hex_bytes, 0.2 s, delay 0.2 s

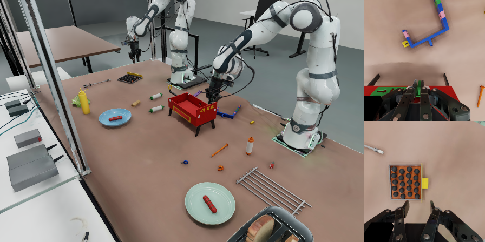R -393 656 1941, 0 100 0, 49 0 87, 51. L 173 693 1247, -22 97 -11, 58 4 -81, 7. Camera 806, 0 55 84, 100 0 0

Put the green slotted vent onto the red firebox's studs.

8008008008008008006828007FE807800800800FFF
